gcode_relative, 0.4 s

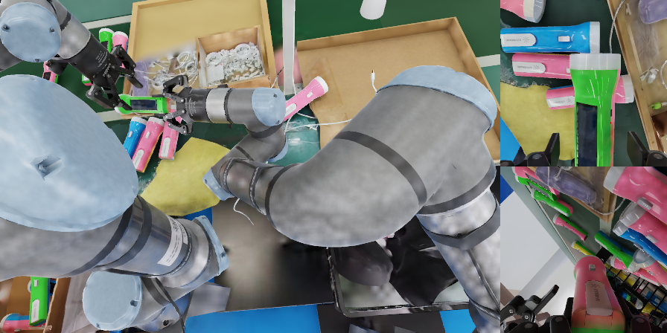R 422 407 171, 2 96 -26, -75 -16 -64, 42. L 422 469 191, -1 -26 -96, 100 -1 0, 65. Camera 77 -1 776, 35 21 -91, 26 -96 -12

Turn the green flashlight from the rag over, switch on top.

T1 G91 G1 X0.3 Y0.2 Z-0.5 A-5.1 B-38.5 C12.8 S13.3
T2 G91 G1 X0.5 Y0.0 Z0.0 A0.0 B0.0 C0.0 S61.5
